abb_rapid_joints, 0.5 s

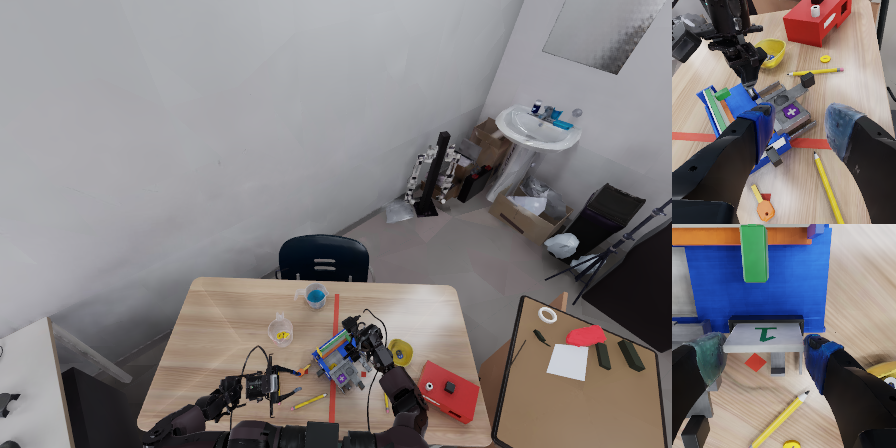R joints 40 16 -42 64 34 13 -66, 357 -85 89, 17 14 -98, 65 -76 1, 47. L joints -6 -74 43 101 -12 -30 -42, 197 99 228, 23 -94 -24, -96 -17 -23, 31. Camera -66 -15 1238, 67 3 -74, 5 -100 1
T_ROB_R: MoveAbsJ [40.1,15.7,-42.5,64.4,33.8,12.6,-65.9], vmax, fine, tool0;
T_ROB_R: g_MoveTo 46.8;
T_ROB_L: MoveAbsJ [-6.1,-74.2,42.8,101.2,-12.3,-30.0,-42.4], vmax, fine, tool0;
T_ROB_L: g_MoveTo 31.3;

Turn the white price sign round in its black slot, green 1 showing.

T_ROB_R: MoveAbsJ [40.2,15.6,-42.5,64.3,33.8,12.8,-65.8], vmax, fine, tool0;
T_ROB_R: g_MoveTo 0.0;
T_ROB_L: g_MoveTo 31.6;
